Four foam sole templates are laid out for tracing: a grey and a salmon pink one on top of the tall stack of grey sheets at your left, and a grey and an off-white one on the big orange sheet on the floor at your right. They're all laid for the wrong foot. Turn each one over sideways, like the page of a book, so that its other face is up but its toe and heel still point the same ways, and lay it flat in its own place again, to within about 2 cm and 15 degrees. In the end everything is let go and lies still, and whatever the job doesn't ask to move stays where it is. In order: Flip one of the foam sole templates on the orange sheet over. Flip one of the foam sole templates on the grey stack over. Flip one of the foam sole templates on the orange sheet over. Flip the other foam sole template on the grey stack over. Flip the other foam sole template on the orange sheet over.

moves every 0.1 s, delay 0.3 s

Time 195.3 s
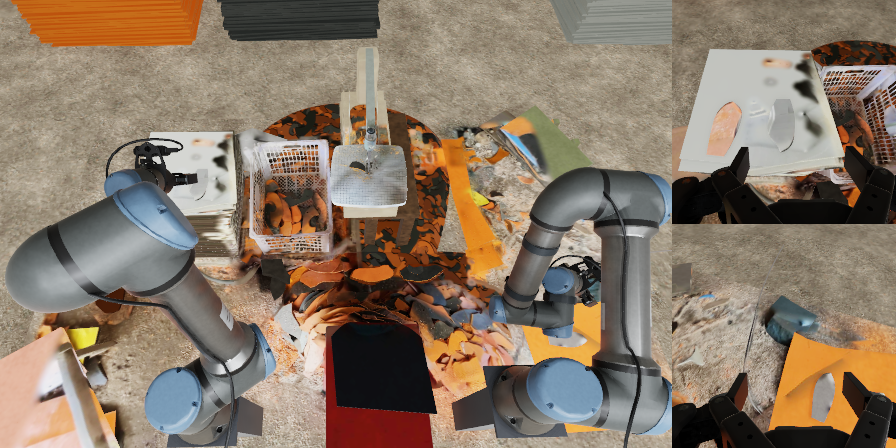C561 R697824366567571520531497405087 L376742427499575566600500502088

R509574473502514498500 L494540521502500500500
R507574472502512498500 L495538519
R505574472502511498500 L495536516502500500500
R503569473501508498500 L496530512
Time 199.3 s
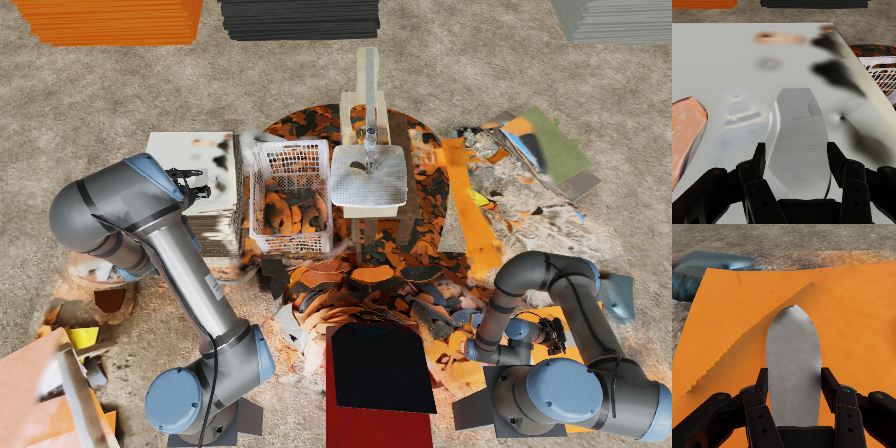C561 R708896344579561503503501400052 L372782448500567574600501499060

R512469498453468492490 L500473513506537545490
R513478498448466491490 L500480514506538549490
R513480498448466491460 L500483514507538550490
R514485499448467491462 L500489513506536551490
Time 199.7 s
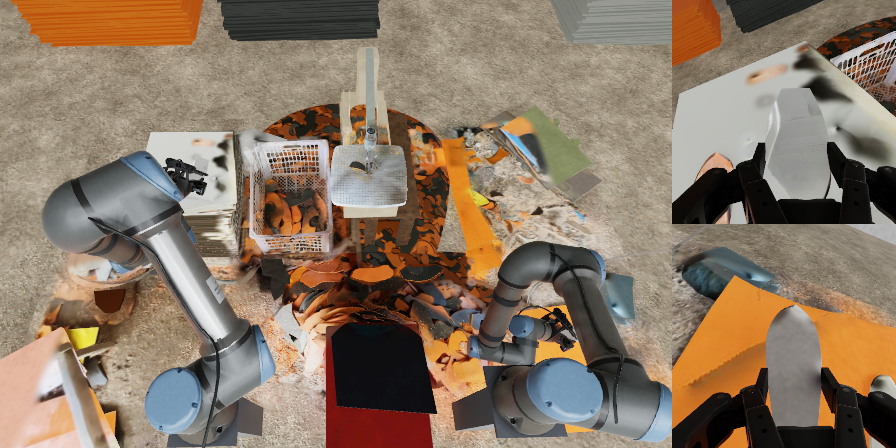C561 R711884344582557503532458415048 L372770451500563578584542466060

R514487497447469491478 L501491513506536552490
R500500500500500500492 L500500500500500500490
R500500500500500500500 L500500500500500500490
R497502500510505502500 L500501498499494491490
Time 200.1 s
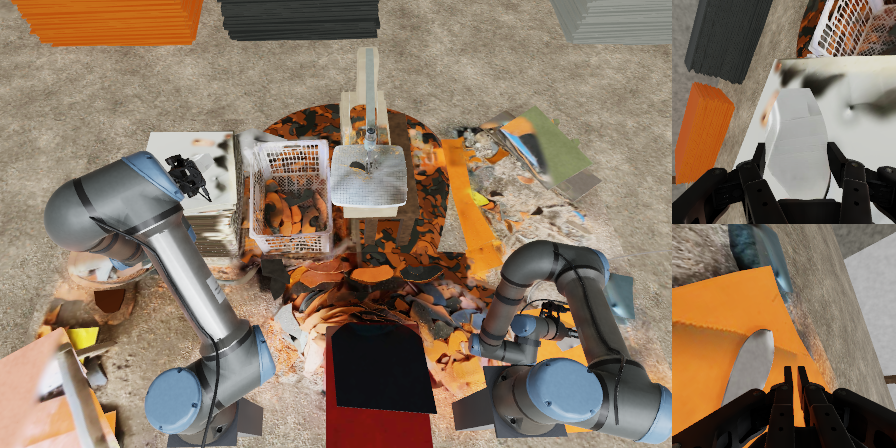C561 R716877344587550503549416477000 L372765456500556583520581445060

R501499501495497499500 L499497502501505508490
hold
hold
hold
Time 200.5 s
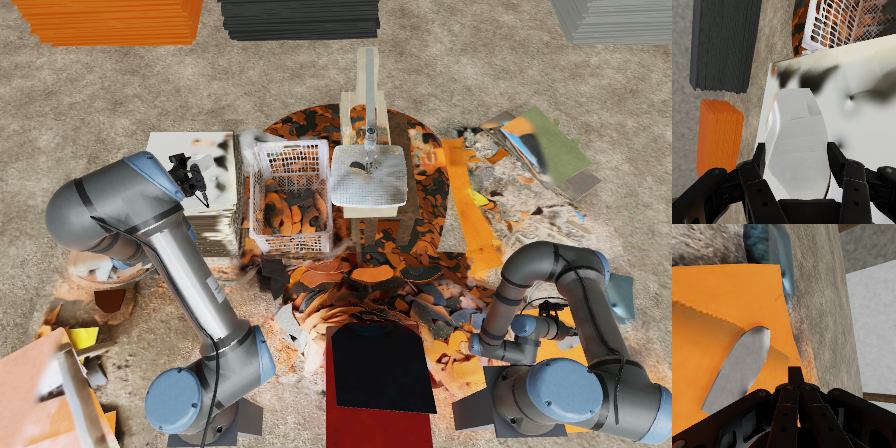C561 R716877344587549504549416477000 L372765456500556583521581445060

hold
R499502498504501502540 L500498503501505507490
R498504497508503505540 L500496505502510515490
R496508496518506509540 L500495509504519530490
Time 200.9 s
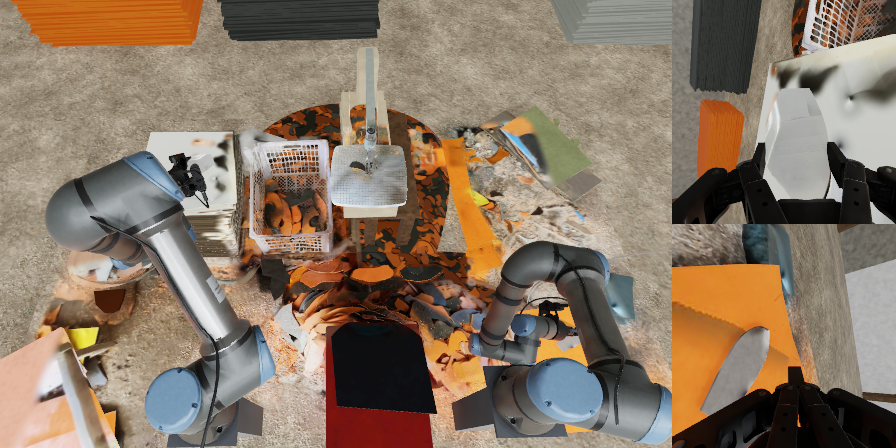C561 R716877344587549503549416477000 L372765456500556583520581445060

R496509495523508512540 L501495510505525540490
R495511495532510515540 L501497512506530550490
R494513492535512518540 L501497512506531554490
R492513492539513519535 L501499514506530557490
